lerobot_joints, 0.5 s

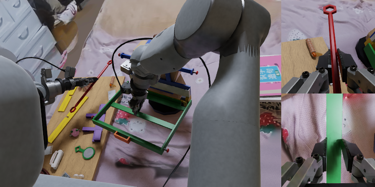R joints -127 -86 68 79 112 -32 -24, 497 81 142, -1 28 -96, 93 -34 -11, 24. L joints 28 -28 11 -84 -79 28 13, 652 312 186, 72 -46 -53, -34 -89 30, 10. Camera 1 -193 860, 61 29 -74, 19 -96 -22
{"right_j1.pos": -127.3, "right_j2.pos": -86.4, "right_j3.pos": 67.5, "right_j4.pos": 79.4, "right_j5.pos": 111.5, "right_j6.pos": -32.2, "right_j7.pos": -24.3, "right_grip.pos": 24, "left_j1.pos": 27.6, "left_j2.pos": -27.7, "left_j3.pos": 10.6, "left_j4.pos": -84.1, "left_j5.pos": -78.6, "left_j6.pos": 28.2, "left_j7.pos": 12.9, "left_grip.pos": 10}

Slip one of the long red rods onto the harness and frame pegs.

{"right_j1.pos": -127.3, "right_j2.pos": -86.4, "right_j3.pos": 67.5, "right_j4.pos": 79.4, "right_j5.pos": 111.5, "right_j6.pos": -32.2, "right_j7.pos": -24.3, "right_grip.pos": 0, "left_j1.pos": 24.0, "left_j2.pos": -28.6, "left_j3.pos": 11.1, "left_j4.pos": -80.0, "left_j5.pos": -93.2, "left_j6.pos": 30.9, "left_j7.pos": 23.3, "left_grip.pos": 0}
